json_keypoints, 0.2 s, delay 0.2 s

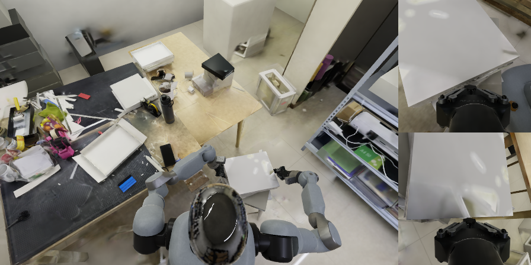R 514 -436 -80, 51 42 -75, 76 18 62, 0. L 438 -109 -80, -14 -46 -88, -98 20 5, 0. Camera -92 35 1283, 55 4 -84, 6 -100 0
{"right": {"points": [452.9, -486.4, 9.6, 506.6, -437.5, -86.5, 521.8, -434.0, -74.1]}, "left": {"points": [454.4, -54.2, 25.3, 427.9, -107.5, -79.4, 447.5, -111.5, -80.4]}}

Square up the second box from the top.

{"right": {"points": [467.4, -467.7, 6.9, 516.1, -413.4, -88.9, 530.9, -408.3, -76.4]}, "left": {"points": [441.8, -59.0, 28.1, 410.2, -119.5, -71.1, 429.9, -121.8, -74.0]}}
